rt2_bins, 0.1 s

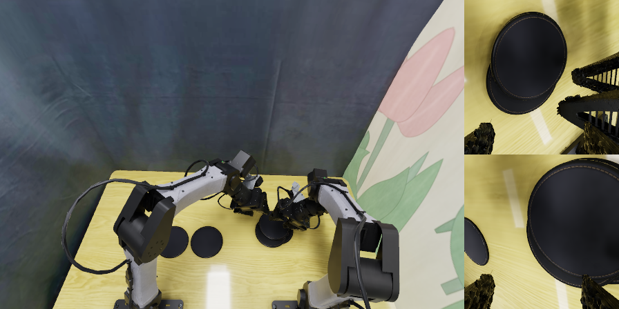R 254 -169 84, 8 55 -83, -15 -82 -56, 63. L 271 -101 113, -11 -58 -81, -24 -77 59, 63. Camera -116 -5 816, 68 -1 -74, 0 -100 1

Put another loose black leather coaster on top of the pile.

0 127 148 128 128 128 141 95 122 149 127 128 128 141 95
